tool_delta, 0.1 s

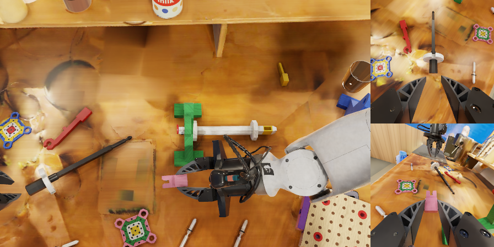R 1 700 188, -87 49 7, -8 -28 96, 25. L -364 698 169, 31 93 19, 57 -2 -82, 43. Camera 784, 0 91 42, 100 0 0

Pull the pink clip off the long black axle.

R496496505500501505475 L500500500500500500501
